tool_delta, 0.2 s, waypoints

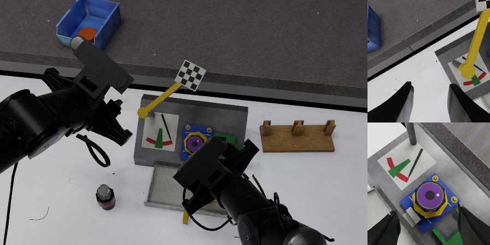R 38 635 376, -33 46 82, 71 -45 54, 54. L -128 518 419, 24 65 72, 77 33 -55, 33. Camera 758, 0 81 58, 100 0 0

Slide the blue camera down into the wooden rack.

R502502500500501500501 L500500500500500500501
